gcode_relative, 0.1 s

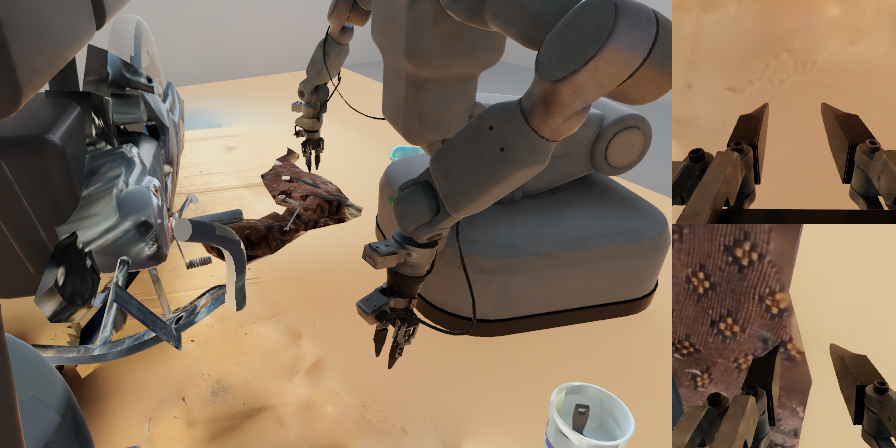R 119 -729 23, 0 0 -100, -84 -55 -1, 35. L 187 379 127, 19 7 -98, 35 -94 0, 35. Camera 424 1037 800, -19 -85 -49, -98 22 0

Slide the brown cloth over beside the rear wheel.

T1 G91 G1 X-0.9 Y1.1 Z8.9 A0.3 B0.0 C-0.2 S36.3
T2 G91 G1 X0.0 Y0.0 Z0.0 A0.0 B0.0 C0.0 S35.5
